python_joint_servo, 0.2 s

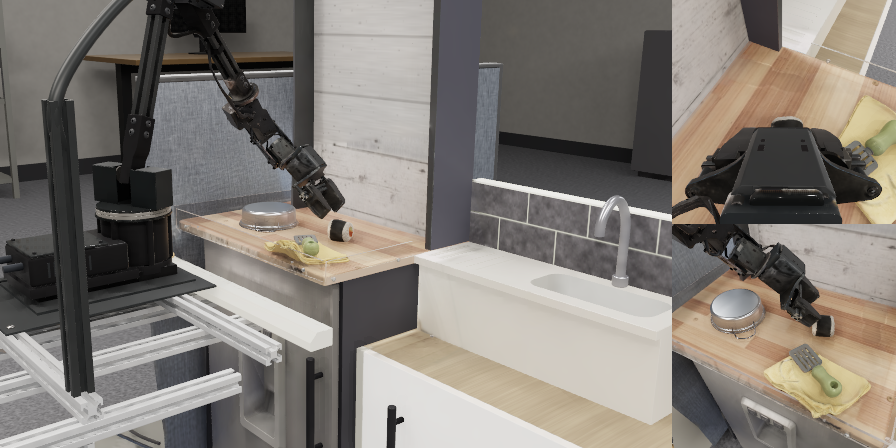R joints 20 18 33 -63 53 129, 317 -9 51, 32 -65 -69, -89 -45 0, 43. Camera -426 -921 322, 62 75 -25, 77 -64 1
arm.servo_j([0.354, 0.313, 0.570, -1.095, 0.923, 2.253])
arm.gripper.move(0.043)

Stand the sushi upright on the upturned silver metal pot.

arm.servo_j([0.338, 0.304, 0.580, -1.095, 0.922, 2.260])
arm.gripper.move(0.044)
